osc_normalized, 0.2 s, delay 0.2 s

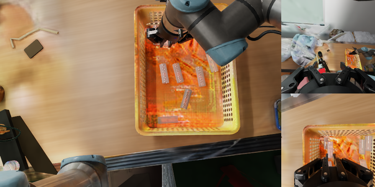R 505 121 68, 3 22 -98, -13 -97 -22, 21. L 258 619 707, 47 -4 -88, 0 -100 4, 88. Camera 220 114 906, 17 12 -98, -14 -98 -15

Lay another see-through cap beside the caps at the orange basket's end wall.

[-0.001, 0.012, -0.069, 0.000, 0.000, 0.000, 1.00, 0.000, 0.000, 0.000, 0.000, 0.000, 0.000, -1.00]
